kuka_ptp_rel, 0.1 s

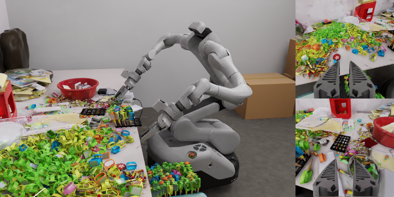R joints -127 -88 52 -128 104 -17 -39, 489 -335 89, 68 1 -74, -1 -100 -2, 67. L joints 66 54 -29 -114 -30 58 -39, 542 432 141, 69 -24 -69, -39 -92 -7, 40. Camera 972 1692 839, -32 -88 -34, -94 34 0

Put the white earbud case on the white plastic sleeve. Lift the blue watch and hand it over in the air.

R: PTP_REL {A1 12.46, A2 0.01, A3 -11.09, A4 0.15, A5 -0.34, A6 -1.87, A7 1.29}
R: GRIP(68.1)
L: PTP_REL {A1 -0.39, A2 -0.12, A3 0.34, A4 0.81, A5 0.02, A6 -0.01, A7 0.15}
L: GRIP(40.4)
